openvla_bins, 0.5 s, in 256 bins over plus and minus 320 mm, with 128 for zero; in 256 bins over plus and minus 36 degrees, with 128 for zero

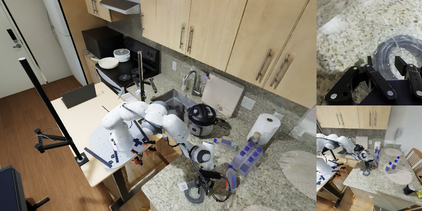R 304 596 1094, -10 99 -1, -99 -10 8, 50. Camera 1353, 0 -75 -66

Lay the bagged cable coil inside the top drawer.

128 128 128 128 127 128 0
